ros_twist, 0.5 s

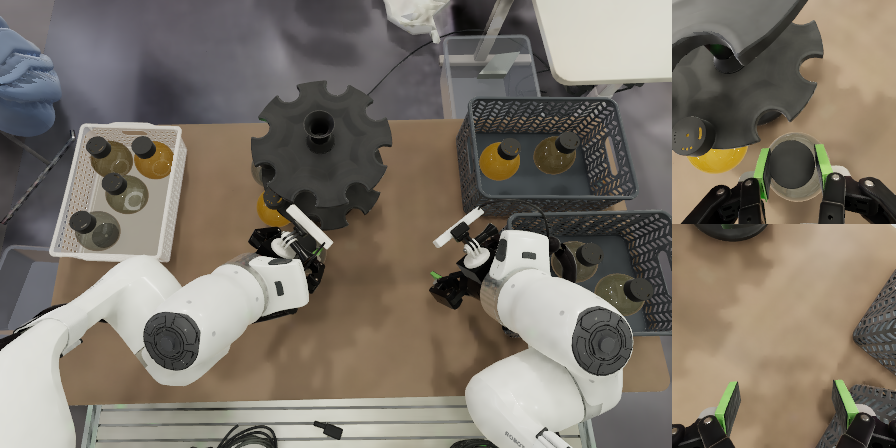R 473 -221 109, 46 18 -87, 60 -78 15, 85. L 504 48 118, 53 -38 -76, -64 -77 -6, 41. Camera 292 -5 862, 32 0 -95, -1 -100 0

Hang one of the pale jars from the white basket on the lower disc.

right_twist: {linear: {x: 0.000, y: 0.000, z: 0.000}, angular: {x: 0.00, y: 0.00, z: 0.00}}
right_gripper: {position: 0.085}
left_twist: {linear: {x: 0.035, y: -0.009, z: 0.001}, angular: {x: 0.00, y: -0.01, z: 0.02}}
left_gripper: {position: 0.031}
